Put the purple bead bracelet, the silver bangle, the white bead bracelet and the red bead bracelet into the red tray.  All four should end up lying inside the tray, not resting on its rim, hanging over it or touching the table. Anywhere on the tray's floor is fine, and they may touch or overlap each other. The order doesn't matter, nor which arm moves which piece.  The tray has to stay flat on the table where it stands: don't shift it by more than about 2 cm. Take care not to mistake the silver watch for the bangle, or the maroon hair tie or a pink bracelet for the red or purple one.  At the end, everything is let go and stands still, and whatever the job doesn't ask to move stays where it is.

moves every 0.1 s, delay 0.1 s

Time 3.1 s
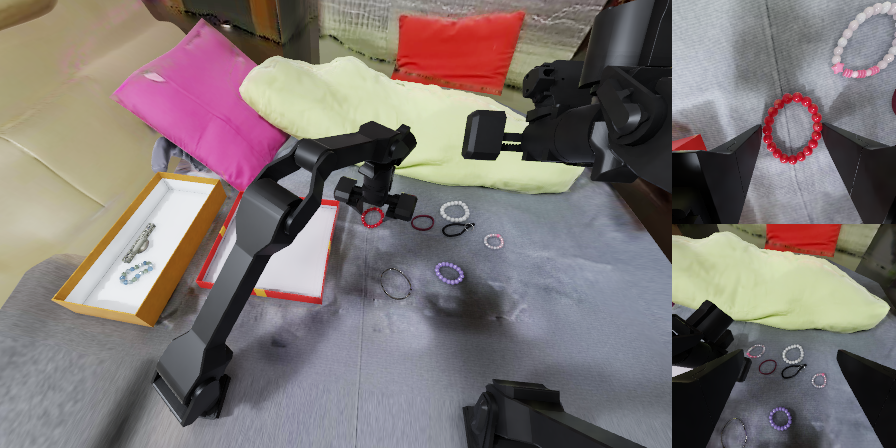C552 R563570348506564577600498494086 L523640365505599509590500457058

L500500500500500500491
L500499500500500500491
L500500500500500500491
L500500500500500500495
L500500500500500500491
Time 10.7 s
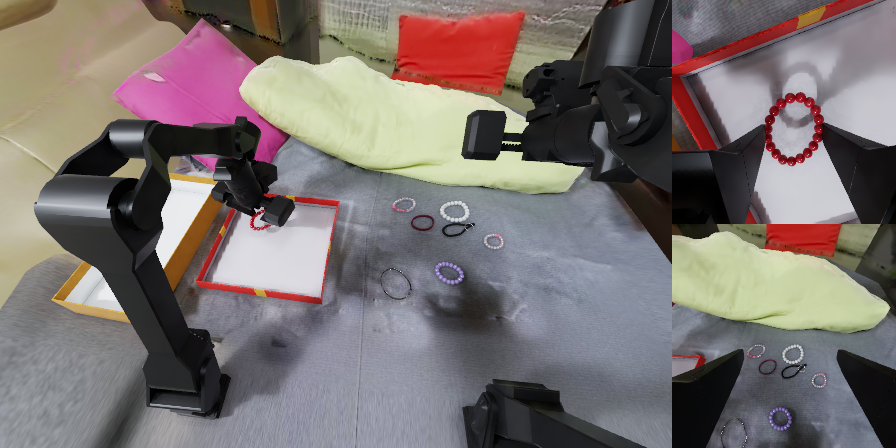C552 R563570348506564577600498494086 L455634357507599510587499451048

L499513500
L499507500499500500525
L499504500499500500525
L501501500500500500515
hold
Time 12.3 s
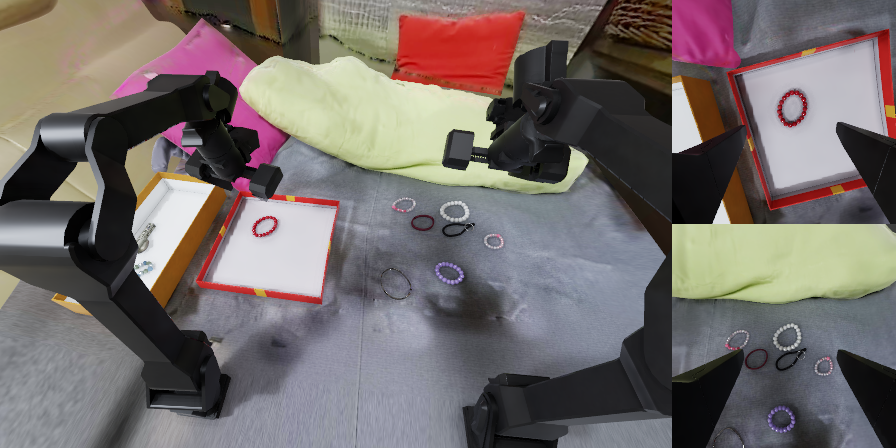C552 R568596362514584552598498478086 L451608356509598519592499462085

R510557527479513508500 L460444488519475496500
R510557526481512508500 L455448486520474497500
R508552522484510508500 L450453484521473500500
R505547518486509507500 L446456483521472502500
R503532511491506505500 L444459482520473504500
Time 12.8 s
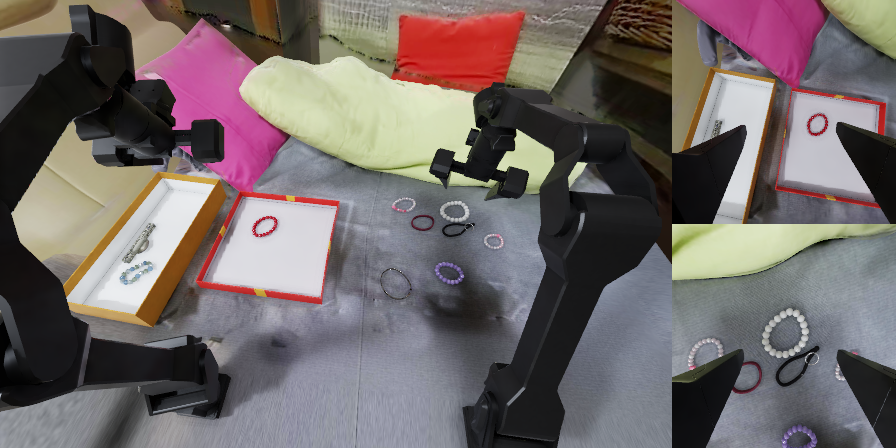C552 R573625374510598518591498459086 L431582349496585552600501505085

R502521506495504503500 L443459481519474505500
R502509503 L447464482517478505500
R500503502 L451468483514481506500
L464478488509487504500
L476484492506491503500
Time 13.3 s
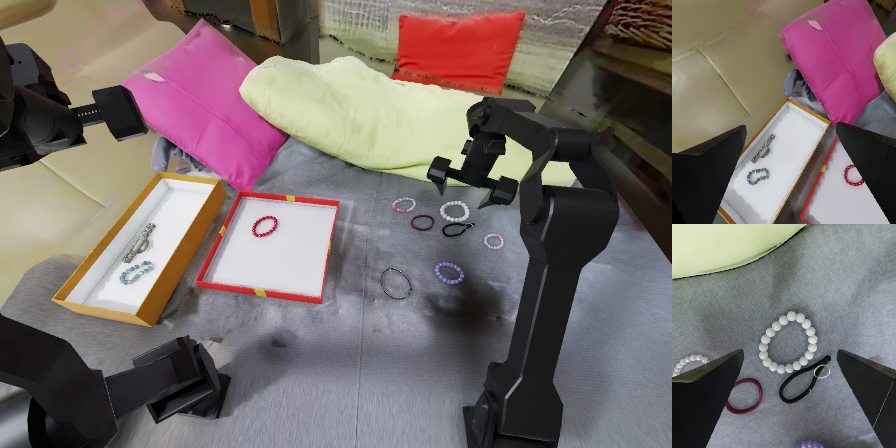C552 R574633377507599511589498455086 L406566342465566567590503544085

L489492496503496502500
L496497498
hold
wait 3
R500505499500499500500
R500511499500498500500
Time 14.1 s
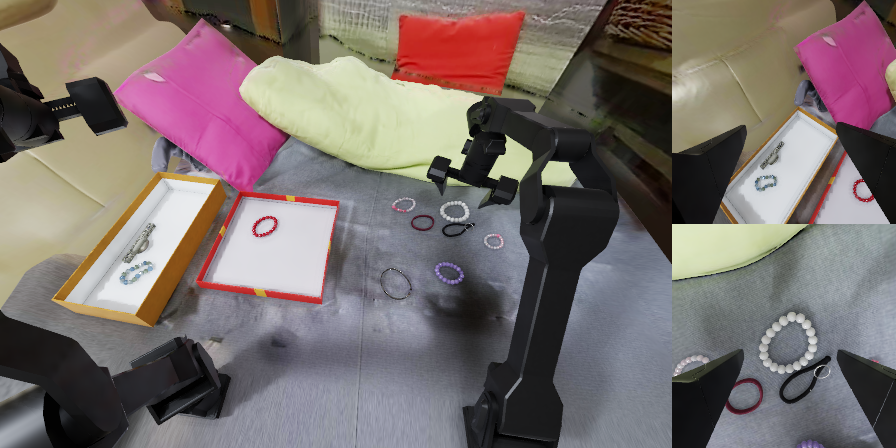C552 R574633377507599511589499455086 L402563340460562567587503549085

R499517499500496500500
R500519500501496500500
R500518500
R500514500
R499509499499499500495
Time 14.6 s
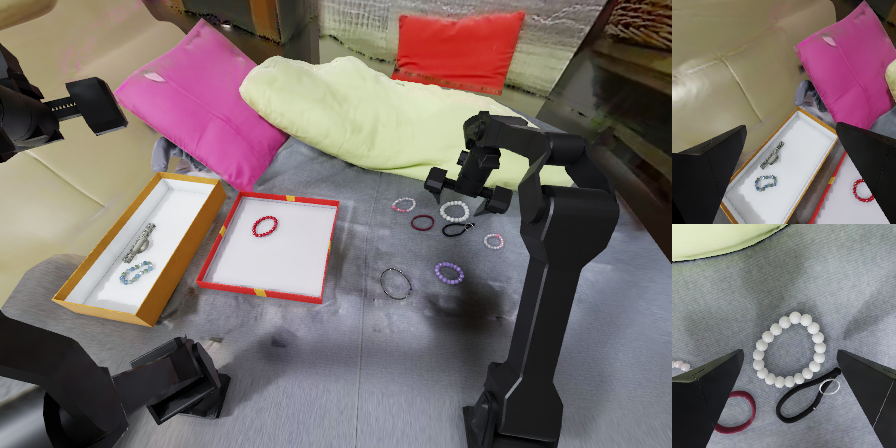C552 R574640376506599512591499458086 L402563340460562567587503549085

R499507499499499500495
R500504500500500500491
R500501500500500500491
R500501500500500500491
R500500500500500500491
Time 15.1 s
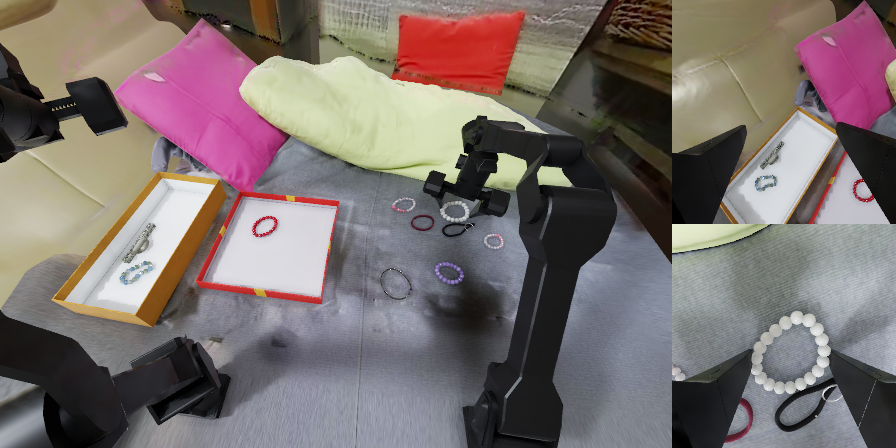C552 R574643376506599512591499459069 L402563340460562567587503549085

R500500500500500500491
R500500500500500500491
R500500500500500500495
R500500500500500500495
R500500500500500500495
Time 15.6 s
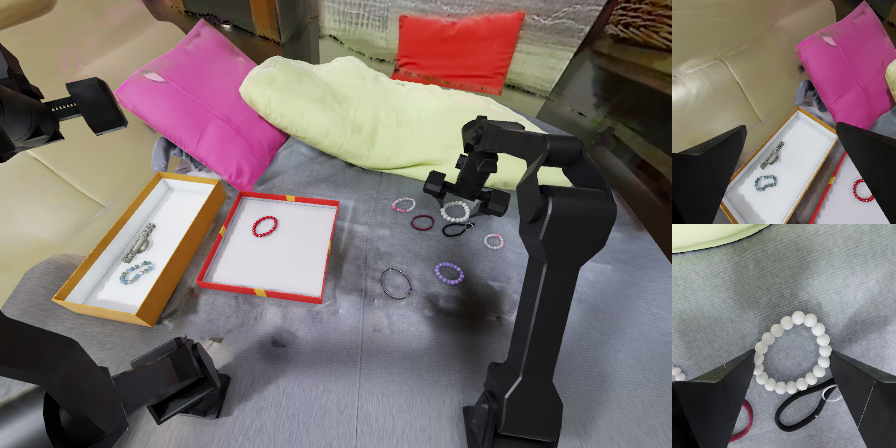C552 R574643376506599512591499459063 L402563340460562567587503549085

R500500500500500500506
R499490500
R498480500
R489470499
R482464497
R486476498
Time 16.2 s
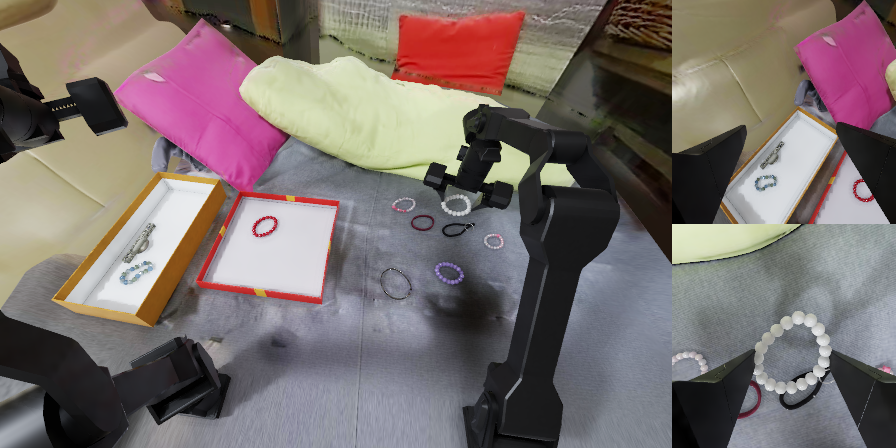C552 R571634376506599511591499459063 L402563340460563567587503549085

R496491499
hold
hold
hold
hold
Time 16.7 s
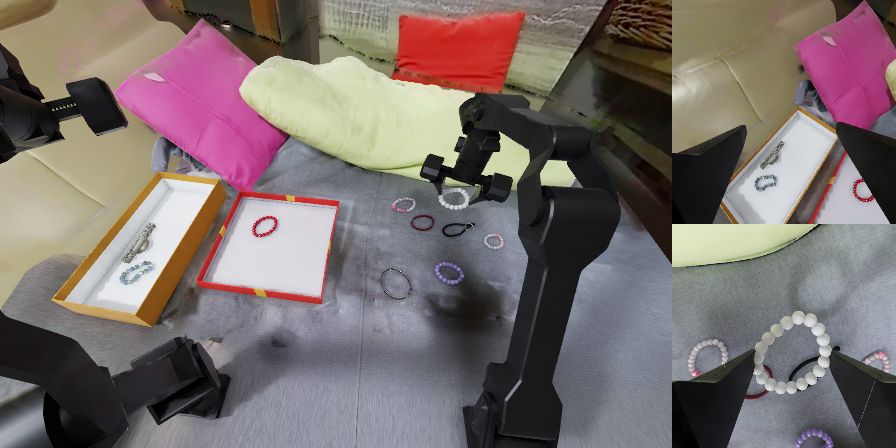C552 R569630376506599512591499459063 L402563340460563567587503549085

R490498498500498500500
R480496496500496499500
R459494494501492499500
R443492492501489500500
R433492490501485500500
R431493490501483500500
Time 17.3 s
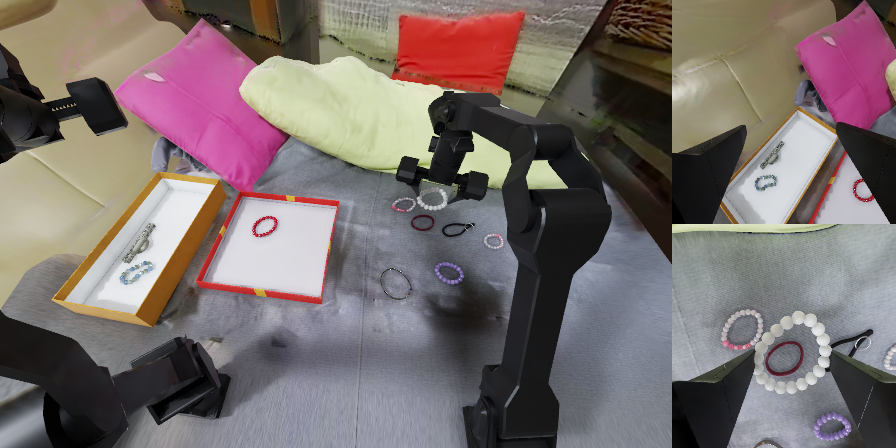C552 R551627373506599513596499471063 L402563340460563567587503549085

R430496489501480500500
R430496489501479500500
R430497489502479500500
R431498490502479500500
R431502489501480500500
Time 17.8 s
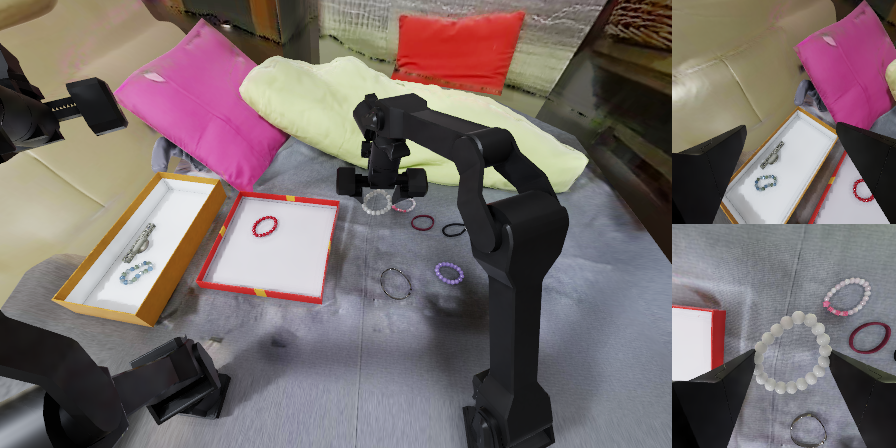C552 R516625366500599516600499504063 L402563340460563567587503549085

R431502490501481500500
R433505490501484500500
R437508490501486500500
R448515492501491500500
R457522493500494500500
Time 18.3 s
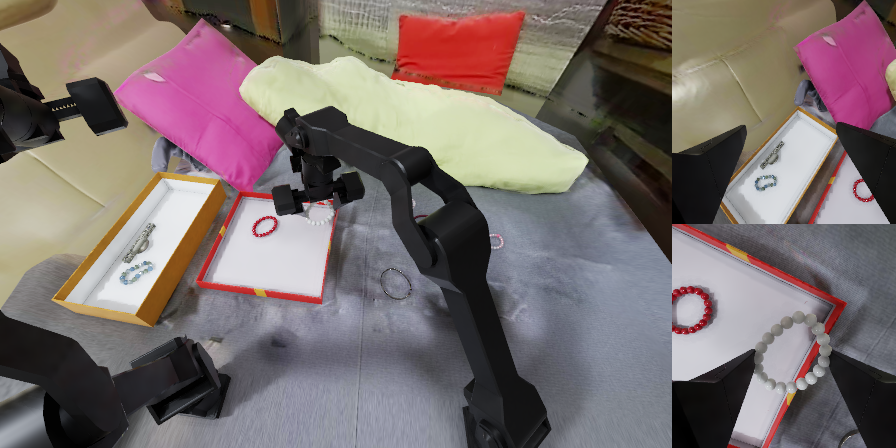C552 R483628359495598517594499533063 L402563340460563567587503549085

R476526496
R489526499
R497520500
R499514500
R500507500500500500523
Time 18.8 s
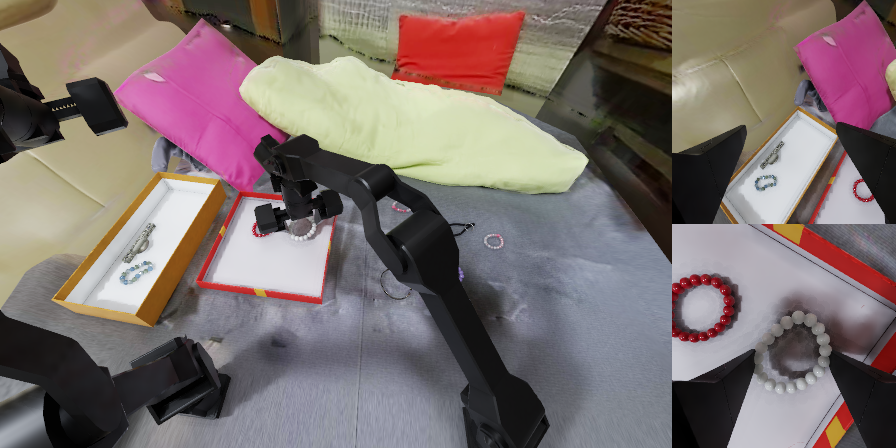C552 R474639358495598517593498536063 L402563340460563567587503549085

R499504500500500500523
R500501500500500500514
hold
hold
hold
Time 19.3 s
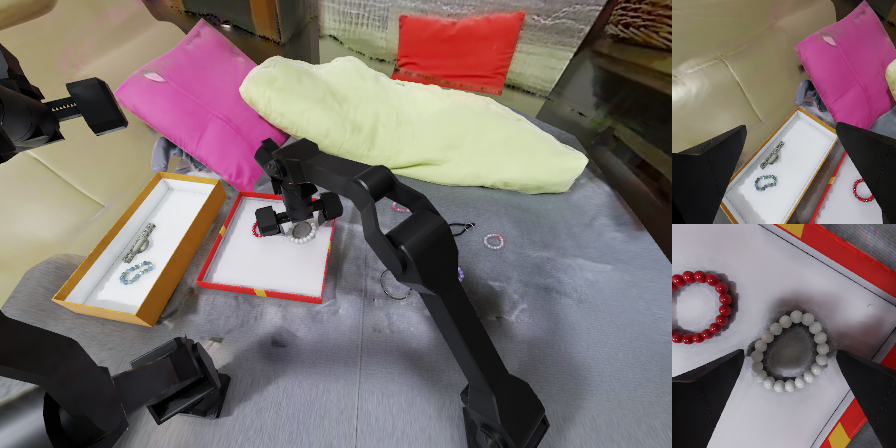C552 R474641358495598517593498536086 L402563340460563567587503549085

hold
R500490499
R500480500
R516468495
R531462489500498500500
R550473483500495500500
R559485479499492500500
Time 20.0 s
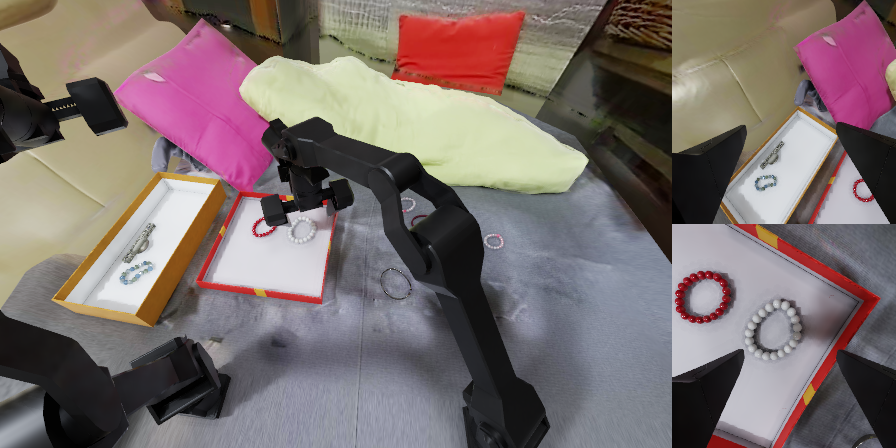C552 R483628355495598517593498538086 L402563340460563567587503549085

R564497477498489499500
R564498478499487500500
R563501477499485500500
R563502477499484499500
R563505477499483499500
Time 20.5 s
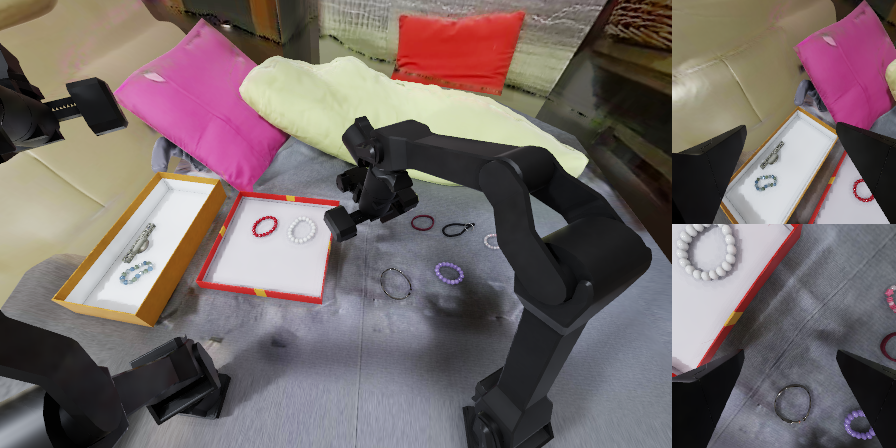C552 R511625345491599514584500554086 L402563340460563567587503549085

R564507477499483499500
R564509478499484499500
R563510477499485499500
R556512480499487500500
R550514482499489500500
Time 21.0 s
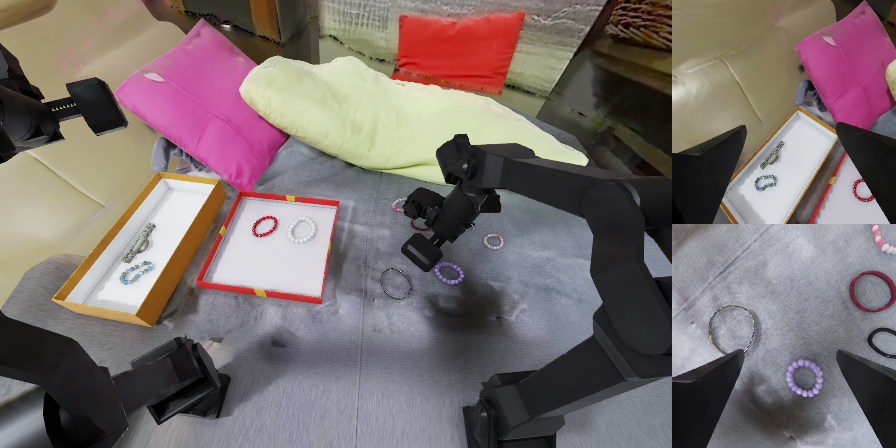C552 R546628332487599508564502576086 L402563340460563567587503549085

R533513488500493500500
R520511493500496500500
R508506497
R503502499
hold
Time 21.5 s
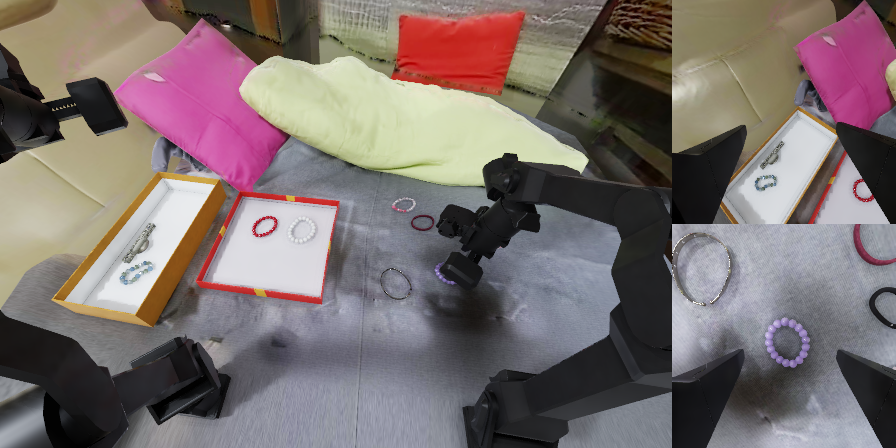C552 R559633327486599506558503582086 L402563340460563567587503549085

hold
hold
R499505500
R498510500
R498517499500500499495
R499519500500500499495
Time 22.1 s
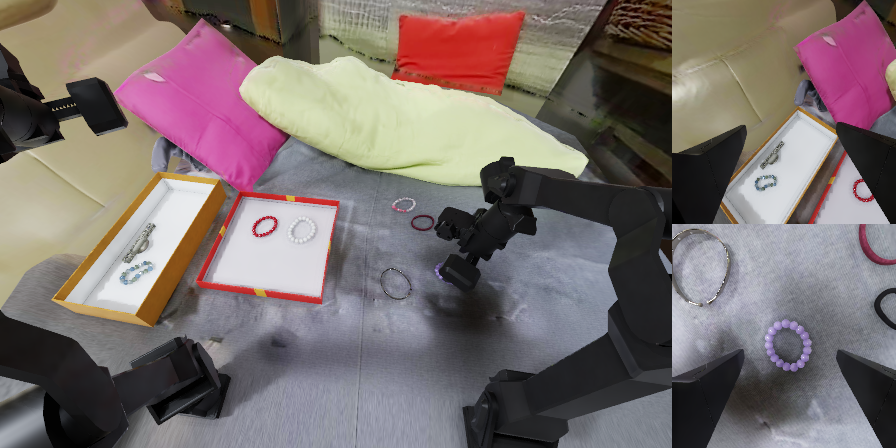C552 R559635327486599507557503582084 L402563340460563567587503549085

R499517500500500500491
R500513500500501500491
R500509499500501500491
R500506499500500500491
R500503500500499500491
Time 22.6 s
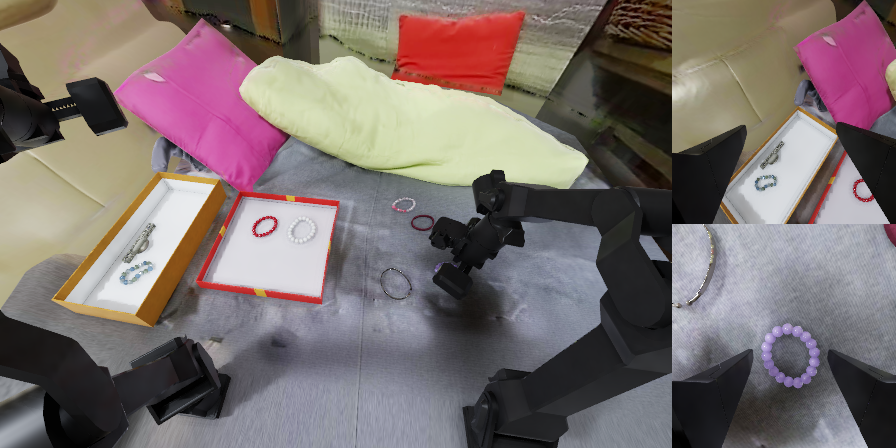C552 R558642327486599507557502582069 L402563340460563567587503549085

R500502499499500500491
R500501500499500500491
R500500500500500500491
R500500500500500500491
R500500500500500500495
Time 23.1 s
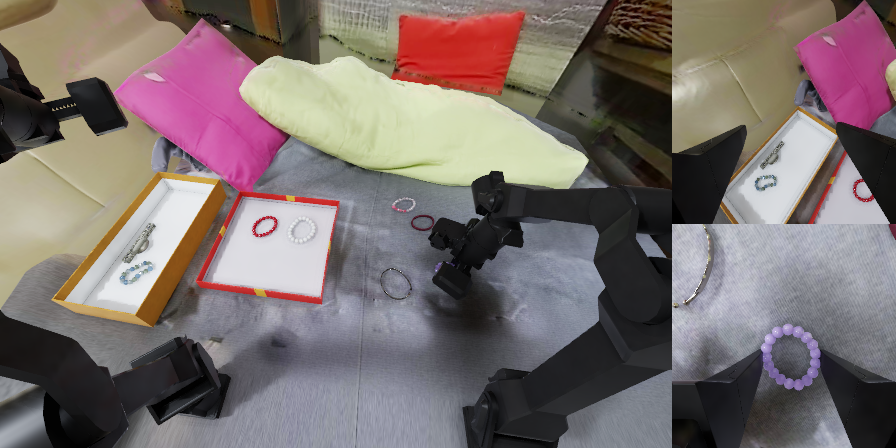C552 R558642327486599507557503582049 L402563340460563567587503549085

R500500500500500500491
R500500500500500500495
R499490500500500500495
R498480500500500500495
R490469501500500500506
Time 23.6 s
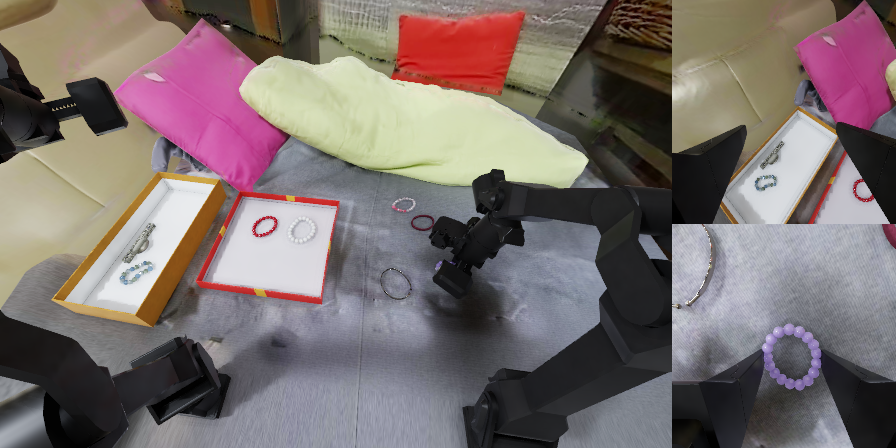C552 R558640327486599507557502582047 L402563340460563567587503549085

R482465501
R487477501
R496492501
hold
hold
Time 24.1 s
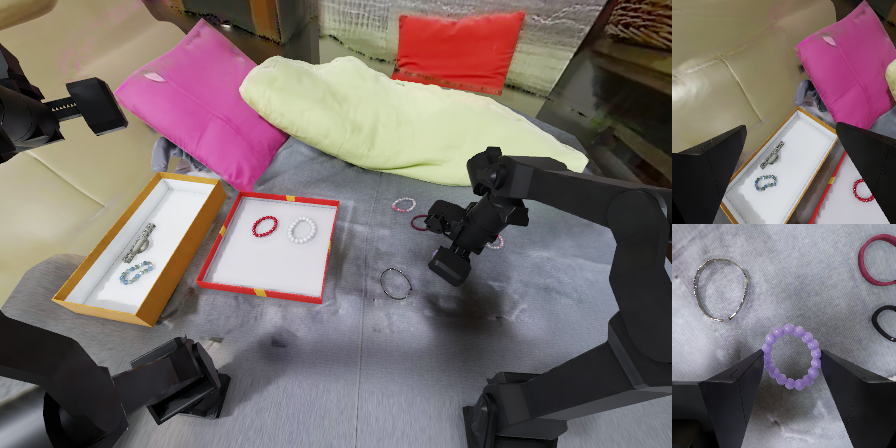C552 R553630328486599506558503582048 L402563340460563567587503549085

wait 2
R490496501
R479493501500501500500
R458490503500504500500
R442488504501505500500
R432489505501506500500
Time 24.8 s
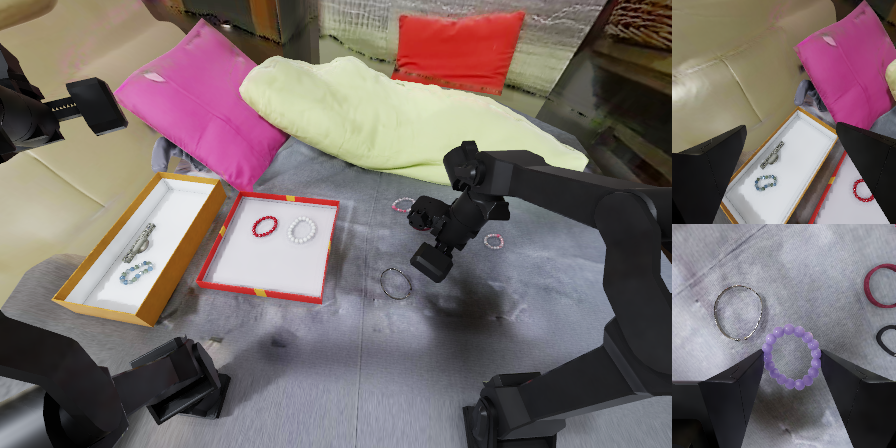C552 R542627329487599507560502580048 L402563340460563567587503549085

R430491505500507500500
R430494505500508500500
R430496505500508500500
R430498505500508500500
R430500505500508500500
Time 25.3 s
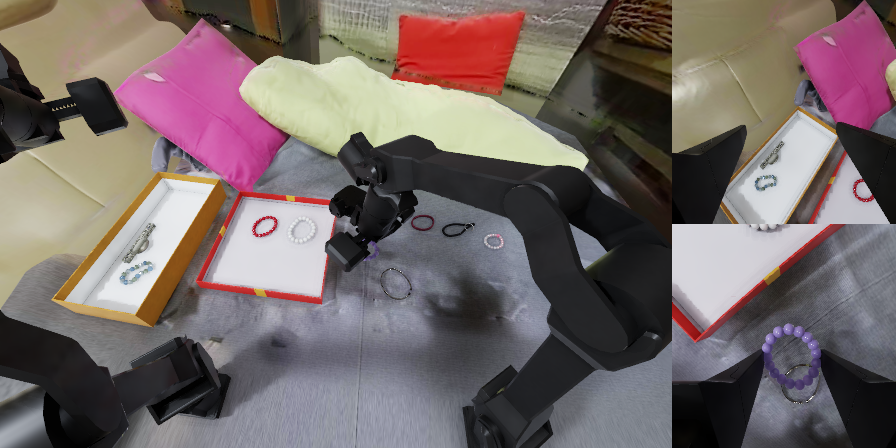C552 R506624331489599509569501573048 L402563340460563567587503549085

R432505505499507500500
R434508505499506500500
R446516504500505500500
R458523502500504500500
R477528502
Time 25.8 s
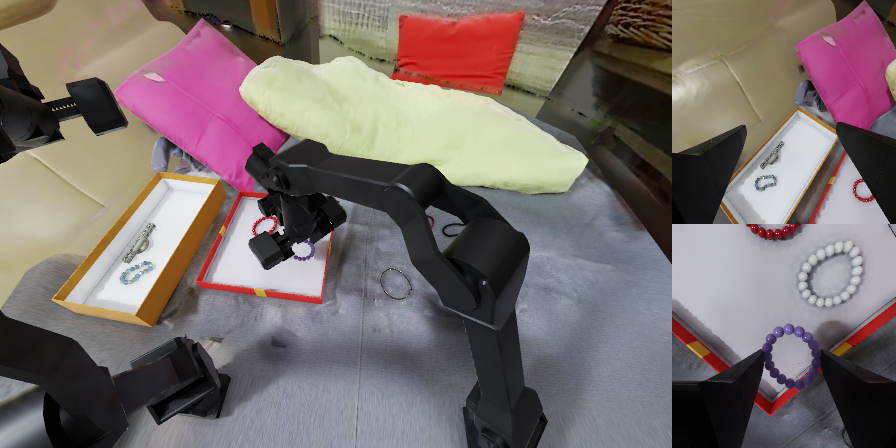C552 R475630333491599510576500565048 L402563340460563567587503549085

R489528502
R497522500
R499515500
R500507500500500500523
R500504499500500499523
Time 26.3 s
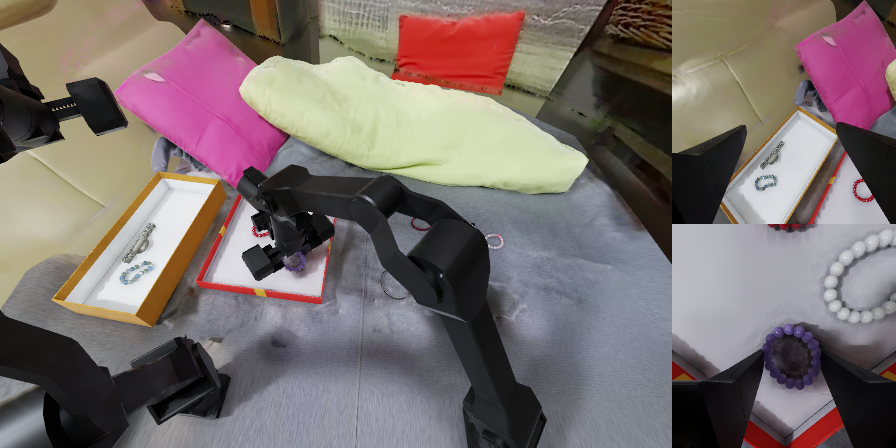C552 R471640334492599510577500564052 L402563340460563567587503549085

R500502499500500500514
hold
hold
hold
hold
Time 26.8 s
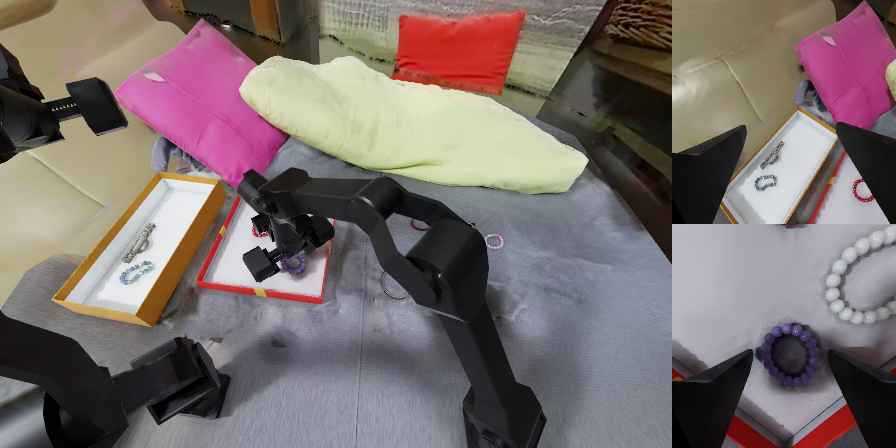C552 R471641334492599511577499564070 L402563340460563567587503549085

R501491500
R501482499
R514467498501501500516
R527460494501501500516
R547471491501503500506
R558486487501504501500
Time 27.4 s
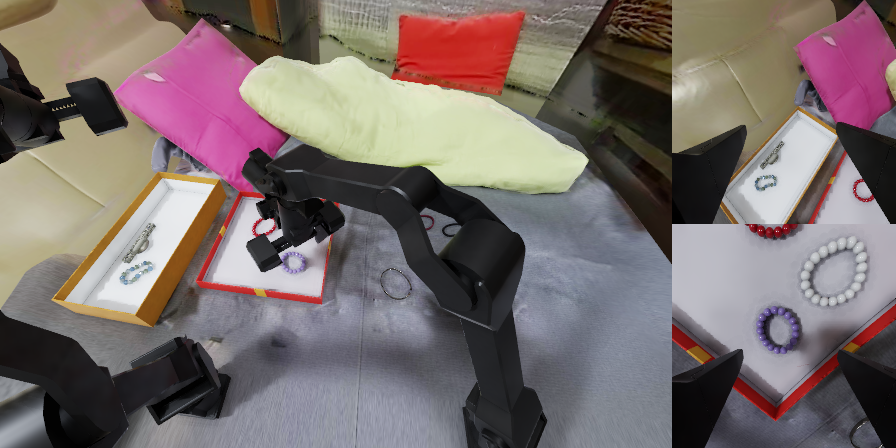C552 R476630333492599511578499563088 L402563340460563567587503549085

R565498485501505501500
R564502486501506501500
R564507486501506501500
R564509486502506501500
R556512487502504501500
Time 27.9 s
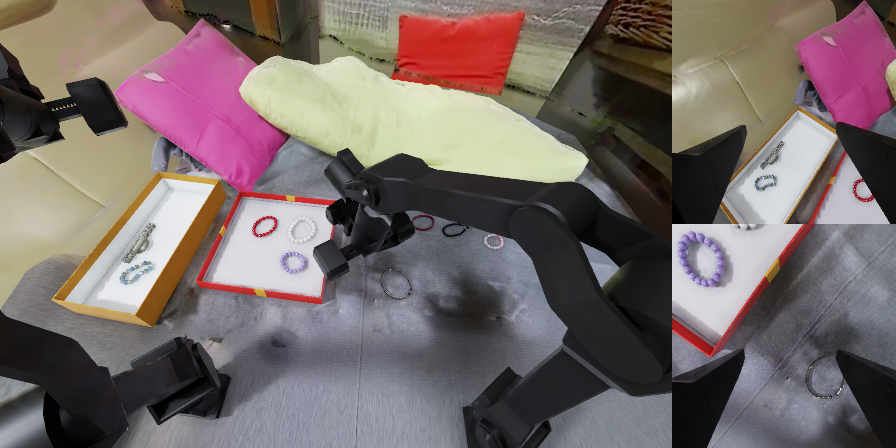C552 R507626327491599513583500556085 L402563340460563567587503549085

R549514489501504500500
R532513493501503500500
R520511496
R508506498
R503502499
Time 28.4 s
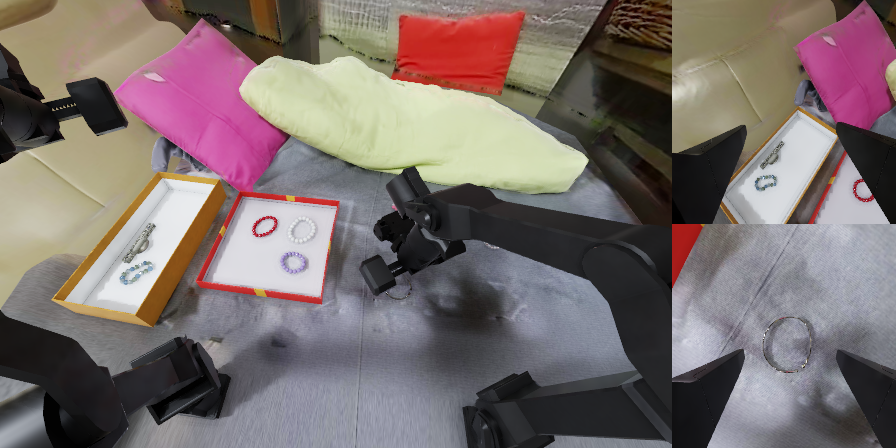C552 R528632322491598516586500551085 L402563340460563567587503549085

hold
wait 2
R498505501
R497510502
R497517501
R498520500
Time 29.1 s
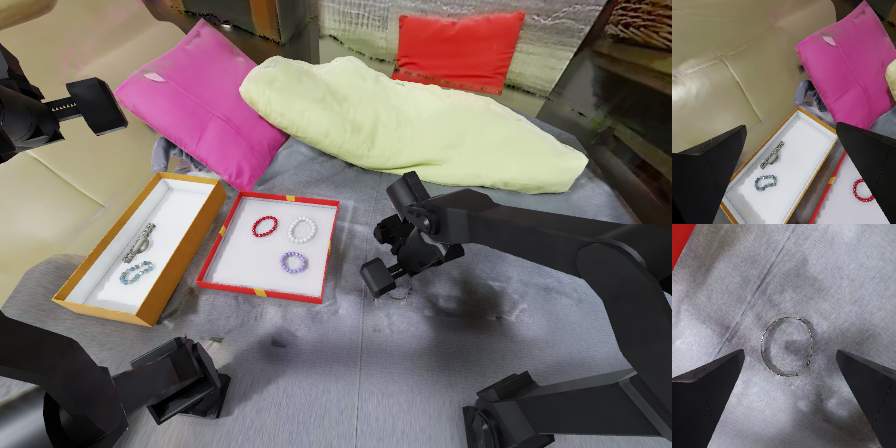C552 R528635322491598516586500551085 L402563340460563567587503549085

R499518500
R500514500500501501500
R500509500500501501495
R501507499500500500495
R501503499500500500491
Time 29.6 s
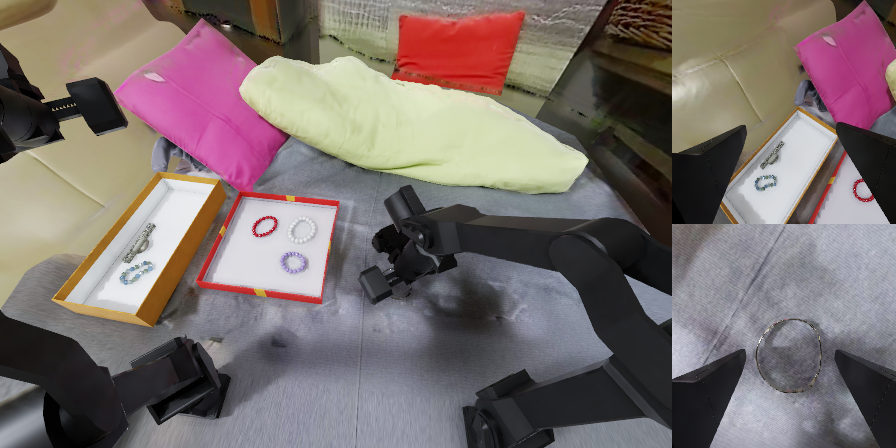C552 R528642322490598517586500551080 L402563340460563567587503549085

R500502499499500500491
R500501500499500500491
R500500500500500500491
R500500500500500500491
R500501500500500499491
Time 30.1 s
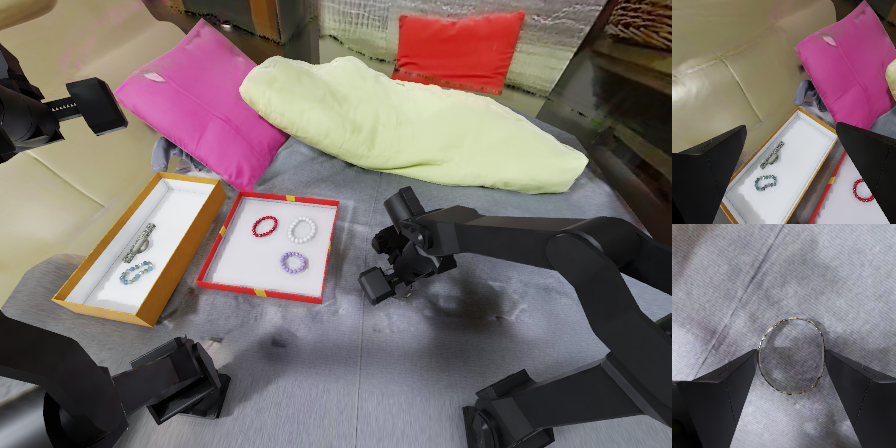C552 R528642322490598516586501550060 L402563340460563567587503549085

R500500501500500499495
R500500500500500500491
R500500500500500500491
R500500500500500500495
R500500500500500500491
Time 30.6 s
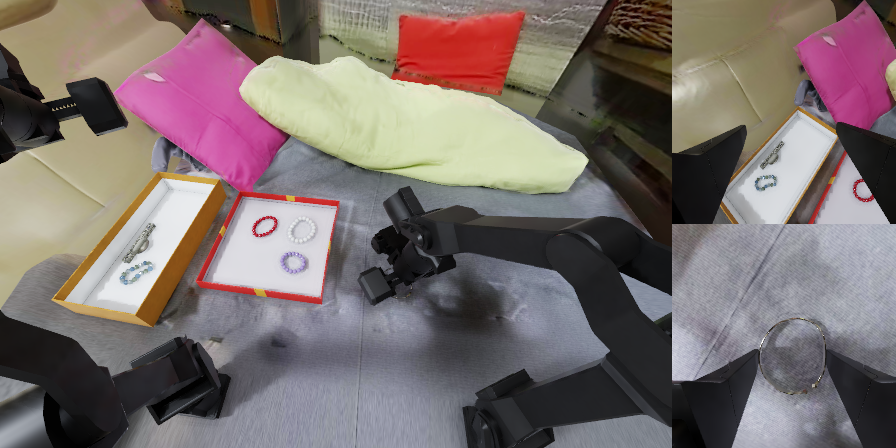C552 R527642322490598516586501551058 L402563340460563567587503549085

R500500500500500500495
R500500500500500500495
R500500500500500500495
R500500500500500500506
hold
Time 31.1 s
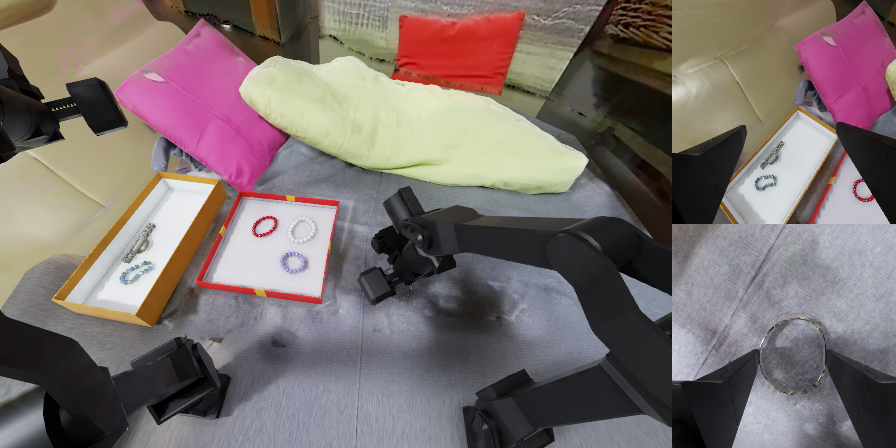C552 R527642322490598516586501551058 L402563340460563567587503549085

hold
R499490500
R498480500
R489469503
R482465504
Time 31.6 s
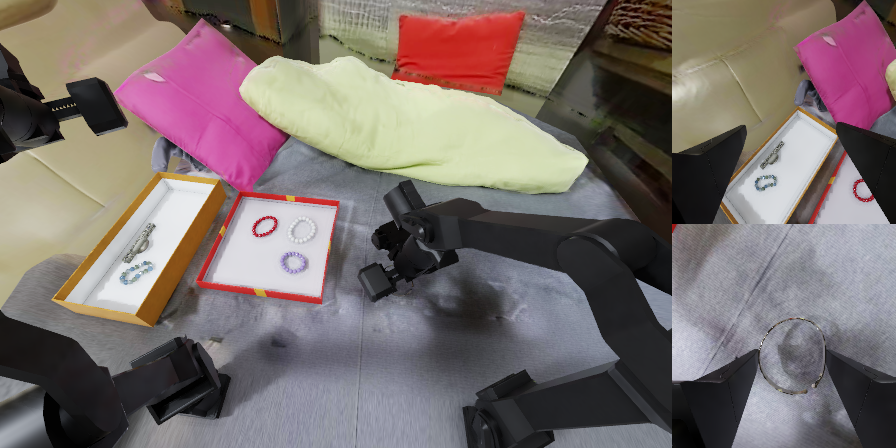C552 R527637322490598516586501551058 L402563340460563567587503549085

R486477503
R496493501
hold
hold
hold
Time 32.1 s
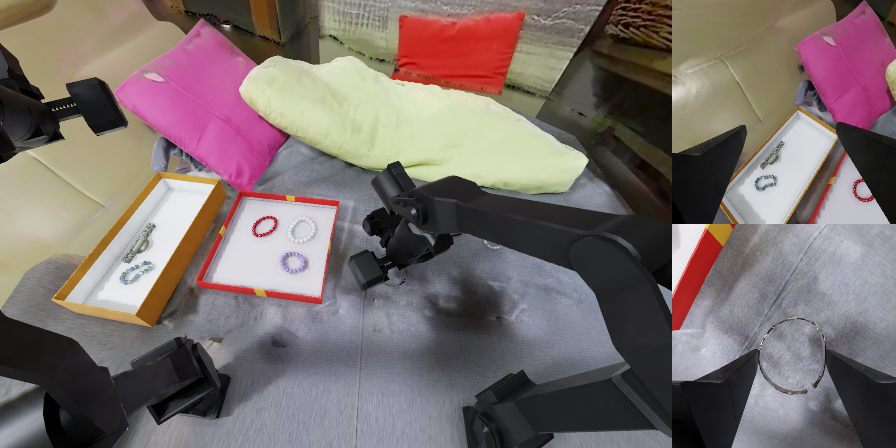C552 R522630323490598516586500550058 L402563340460563567587503549085

hold
R491497501
R482494503501499500500
R463491507502499501500
R449490511502499501500
R438491513502498501500
R436492513502498501500
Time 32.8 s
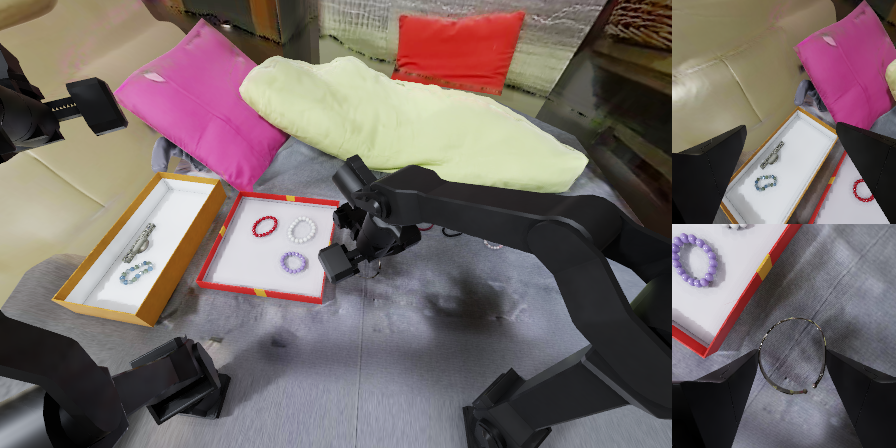C552 R506627327489598518585500552058 L402563340460563567587503549085

R435495513502498502500
R434495514503498502500
R434498513503498502500
R435499513503498501500
R439502512502498501500
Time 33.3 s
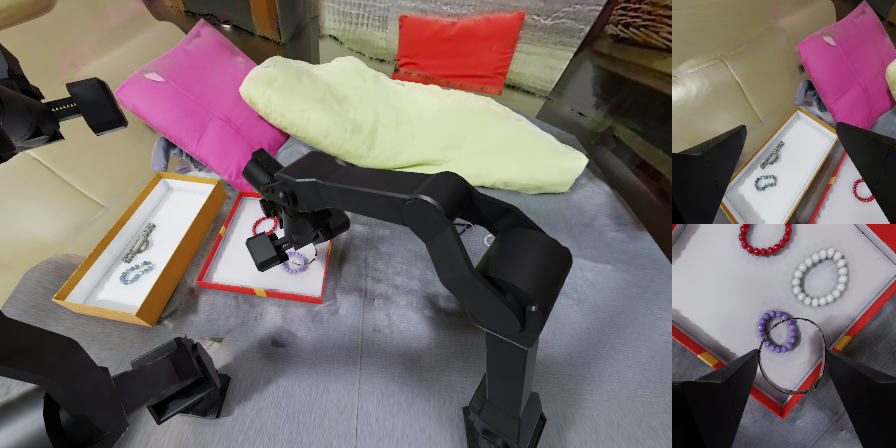C552 R477626332487597522583499555058 L402563340460563567587503549085

R443505512502498501500
R453512510
R462517508501499501500
R477522504
R489523503
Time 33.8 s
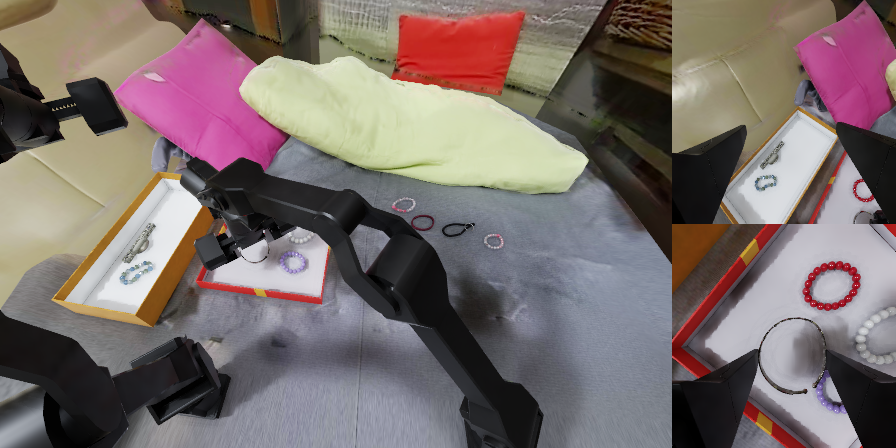C552 R450633337485596524581498558058 L402563340460563567587503549085

R497519501
R499513500
R500506500500500500528
R500504500500500500528
R500501500500500500518
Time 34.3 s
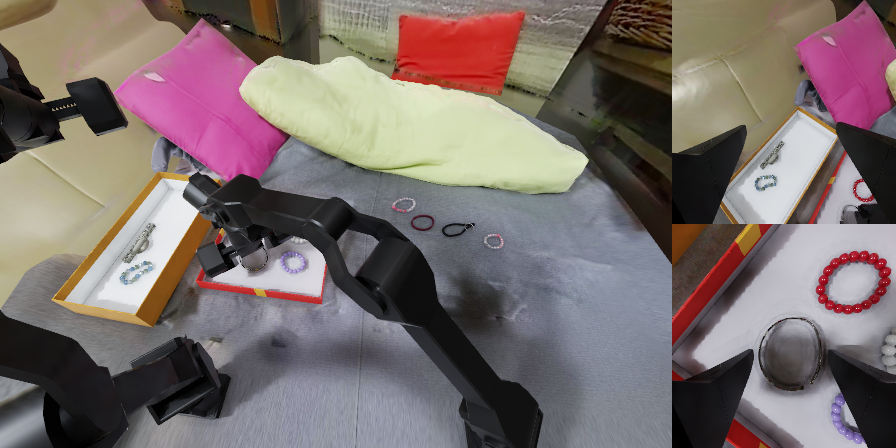C552 R448640337485596524581498558078 L402563340460563567587503549085

hold
hold
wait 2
R500492499
R500483499
R504464497
